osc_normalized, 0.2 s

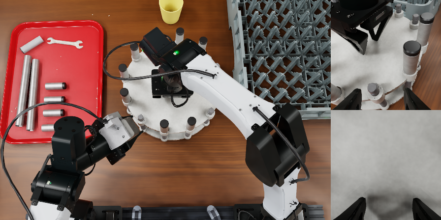R 332 20 118, 11 8 -99, 2 -100 -8, 47. L 217 110 181, 55 -69 -47, -82 -55 -15, 42. Camera 27 36 915, 30 -1 -95, -1 -100 0

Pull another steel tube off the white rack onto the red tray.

[0.000, 0.000, 0.000, 0.000, 0.000, 0.000, -0.04, -0.044, -0.171, -0.007, -0.133, -0.047, 0.047, 0.02]
